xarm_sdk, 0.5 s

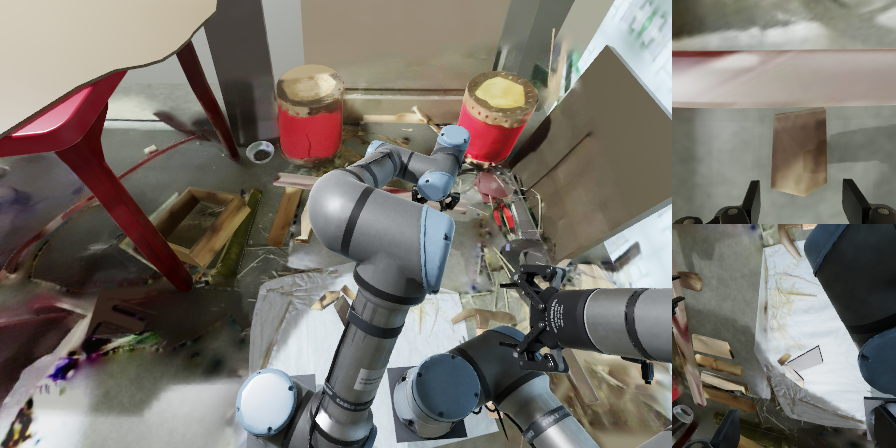R 75 -243 434, 37 29 -88, -92 21 -32, 88. L 535 -294 71, -1 0 -100, -31 -95 0, 59. Camera -101 29 1006, 55 -2 -84, -7 -100 -2
right.set_servo_cartesian([75.4, -243.3, 433.6, -160.0, 20.1, -95.4])
right.set_gripper_position(849)
left.set_servo_cartesian([535.3, -293.6, 71.1, 179.8, 0.5, -18.2])
left.set_gripper_position(570)

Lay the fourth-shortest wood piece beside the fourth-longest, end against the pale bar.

right.set_servo_cartesian([75.4, -243.2, 433.7, -160.0, 20.2, -95.4])
right.set_gripper_position(850)
left.set_servo_cartesian([534.4, -289.4, 76.1, 179.7, 0.3, -17.7])
left.set_gripper_position(574)
